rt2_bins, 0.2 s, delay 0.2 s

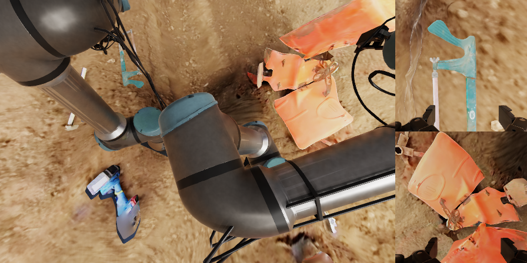R 379 -326 618, 49 -1 -87, 2 100 0, 87. L 291 647 321, -1 -10 -99, -62 78 -8, 88. Camera -146 -16 995, 29 14 -95, 40 -91 -1

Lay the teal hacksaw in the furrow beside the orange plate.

0 128 128 128 128 128 128 0 128 128 128 128 128 129 0
